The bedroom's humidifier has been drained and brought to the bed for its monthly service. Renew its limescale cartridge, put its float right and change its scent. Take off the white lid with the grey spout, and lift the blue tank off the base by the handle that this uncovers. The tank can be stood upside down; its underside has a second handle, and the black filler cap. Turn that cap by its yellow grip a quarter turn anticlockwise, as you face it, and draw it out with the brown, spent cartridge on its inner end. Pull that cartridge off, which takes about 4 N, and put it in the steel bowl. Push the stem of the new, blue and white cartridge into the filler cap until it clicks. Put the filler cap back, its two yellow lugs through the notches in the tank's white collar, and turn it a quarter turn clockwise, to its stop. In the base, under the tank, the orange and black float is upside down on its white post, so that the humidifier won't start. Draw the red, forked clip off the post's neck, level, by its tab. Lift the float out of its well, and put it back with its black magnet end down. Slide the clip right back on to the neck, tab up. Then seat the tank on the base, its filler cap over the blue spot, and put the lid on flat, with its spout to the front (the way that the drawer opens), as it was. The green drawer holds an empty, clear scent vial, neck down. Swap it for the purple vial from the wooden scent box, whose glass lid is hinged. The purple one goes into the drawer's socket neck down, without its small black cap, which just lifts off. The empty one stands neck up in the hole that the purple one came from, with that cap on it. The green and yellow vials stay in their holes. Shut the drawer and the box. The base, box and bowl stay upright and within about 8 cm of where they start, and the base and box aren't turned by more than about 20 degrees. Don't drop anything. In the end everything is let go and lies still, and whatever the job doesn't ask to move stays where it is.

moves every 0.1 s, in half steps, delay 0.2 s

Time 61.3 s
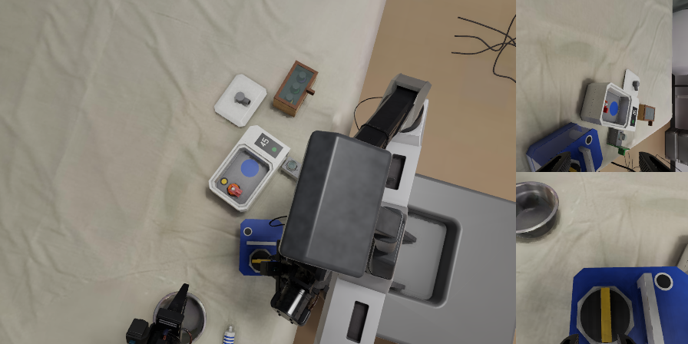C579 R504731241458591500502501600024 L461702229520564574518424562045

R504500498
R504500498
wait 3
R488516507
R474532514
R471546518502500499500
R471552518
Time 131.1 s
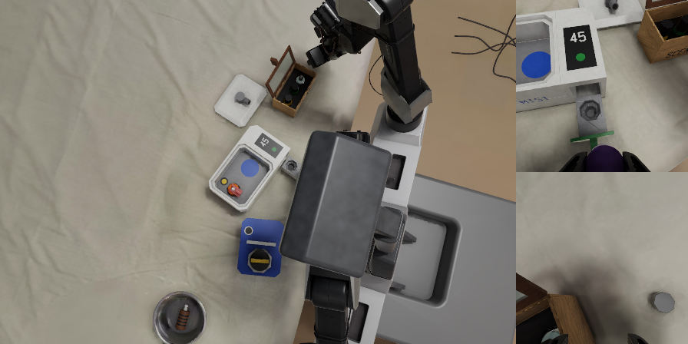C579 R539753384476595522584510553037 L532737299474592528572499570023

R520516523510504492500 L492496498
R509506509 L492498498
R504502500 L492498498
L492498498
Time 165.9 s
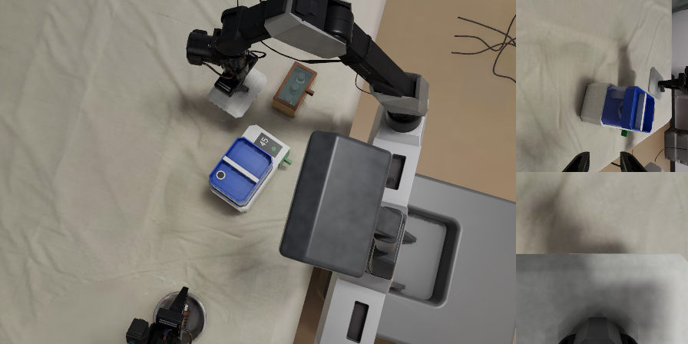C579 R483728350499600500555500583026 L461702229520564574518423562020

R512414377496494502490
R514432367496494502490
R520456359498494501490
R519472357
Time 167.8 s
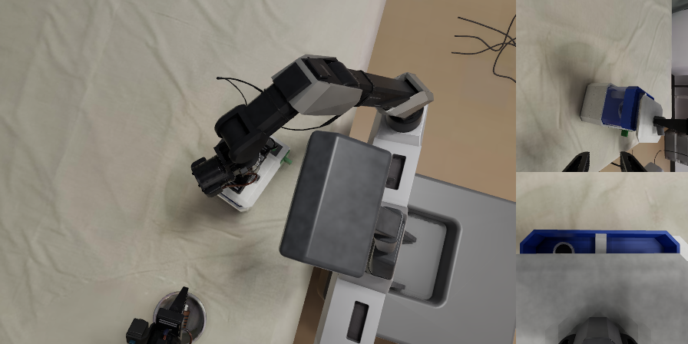C579 R490719294501600500556500583026 L461702229520564574518423562020

R481516515
R489510508
R497504506
hold
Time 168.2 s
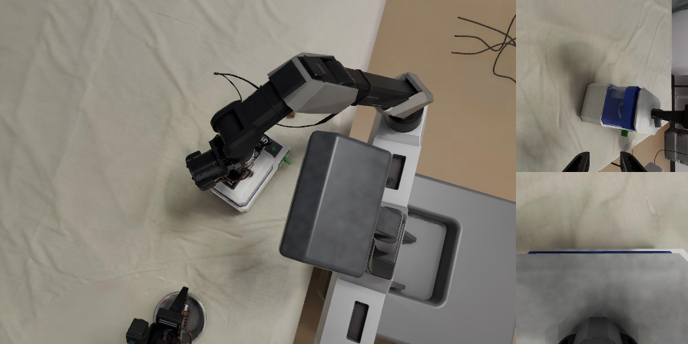C579 R487721297499600501557500582026 L461702229520564574518423562020

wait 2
R503508501
R505514502
R505516502
R501512502
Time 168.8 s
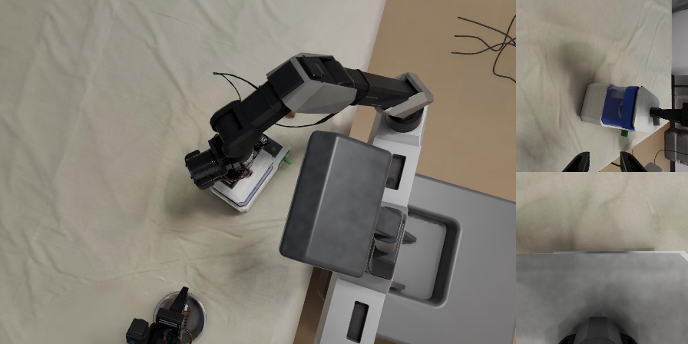C579 R487723297499600501557500582026 L461702229520564574518423562020

R500506500
R501506502
R501504502
R501504502
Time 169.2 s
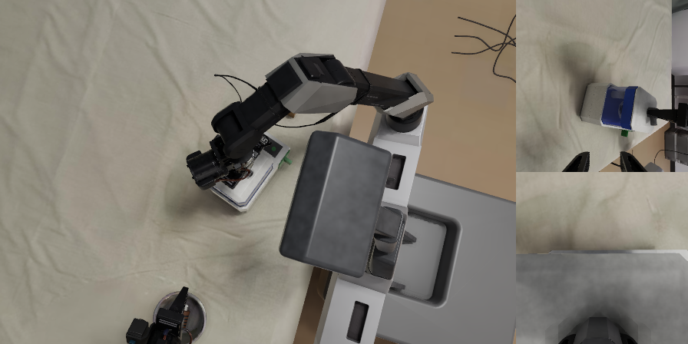C579 R487723297499600501557500582026 L461702229520564574518423562020

R501504502
R501504502
R501504502
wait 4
R500502500502500499519
R500500500502500499519
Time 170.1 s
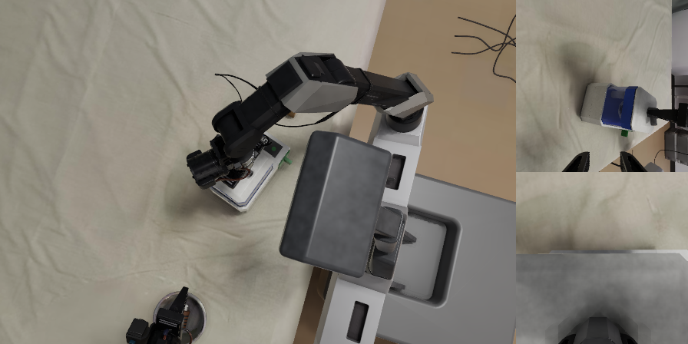C579 R487723297498600500557501582026 L461702229520564574518423562020

R502500499500500500514
R502498499
R498468496498500501500
R494442494497500504500
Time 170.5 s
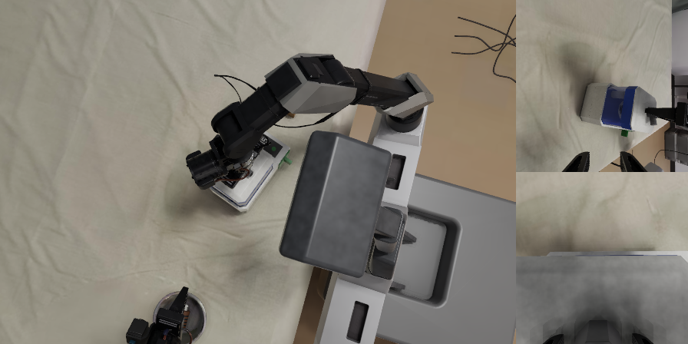C579 R486724297498600501557500582043 L461702229520564574518423562020

R500430484496500505508
R513430477496498502508
R525444475497498499513
R529460477497500499510
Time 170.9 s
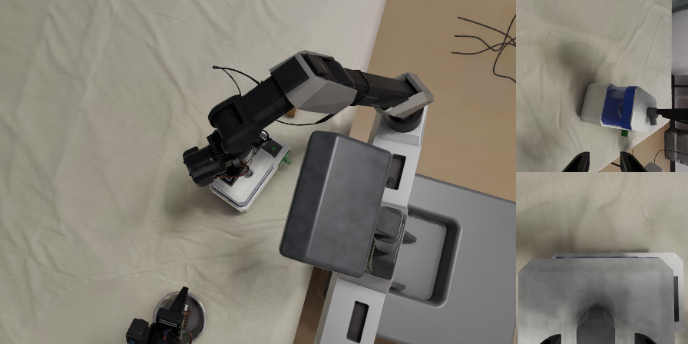C579 R488713297499600501557500582050 L461702229520564574518423562020

R520480487499498498506
R508488493
R500492496
R500494496
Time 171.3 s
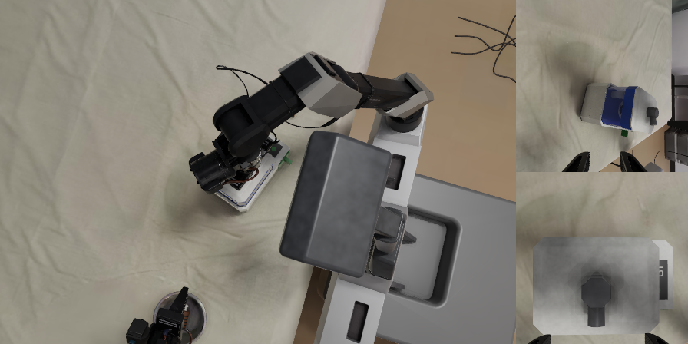C579 R491710295501600500557499582059 L461702229520564574518423562020

R500494496
R501494497
R501494497
R501496497
hold
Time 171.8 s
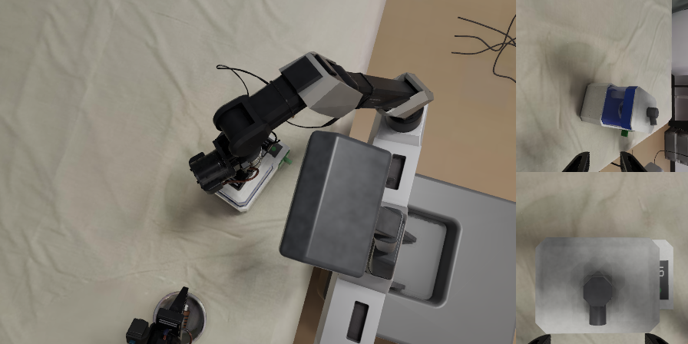C579 R491709294500600500557500582059 L461702229520564574518423562020

hold
hold
hold
hold
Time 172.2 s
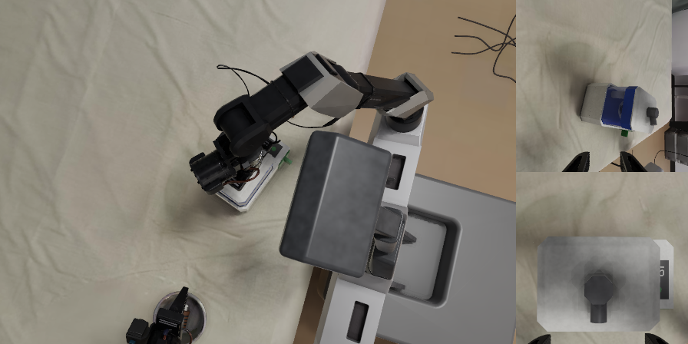C579 R491709294500600500556500583059 L461702229520564574518423562020

hold
hold
hold
hold
